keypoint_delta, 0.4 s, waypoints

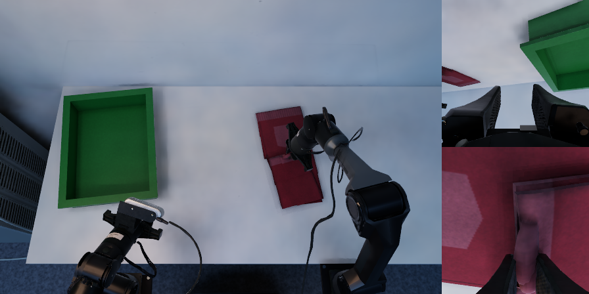R 216 1006 364, -13 99 2, 31 6 -95, 12. L -190 886 174, 23 70 67, -94 0 33, 33. Camera 1063, 0 93 36, 100 0 0

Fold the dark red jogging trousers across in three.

R502505505507502485498499507 L500500500496500501504500498
